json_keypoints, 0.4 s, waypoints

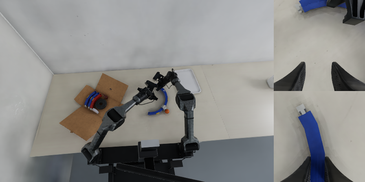R 517 -200 30, 20 29 -94, 80 -60 -2, 18. L 406 -97 95, 42 -17 -89, -56 -82 -10, 37. Camera -99 27 1070, 49 -3 -87, -7 -100 0
{"right": {"points": [493.0, -234.9, 142.6, 501.4, -189.1, 30.4, 531.7, -211.8, 29.8]}, "left": {"points": [356.4, -76.4, 202.4, 390.4, -120.6, 92.4, 422.1, -74.0, 98.0]}}

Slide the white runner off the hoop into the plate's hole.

{"right": {"points": [493.0, -234.2, 142.7, 508.5, -194.3, 30.2, 524.8, -205.9, 30.1]}, "left": {"points": [319.8, -118.6, 196.0, 355.0, -170.8, 89.9, 388.0, -124.4, 93.3]}}
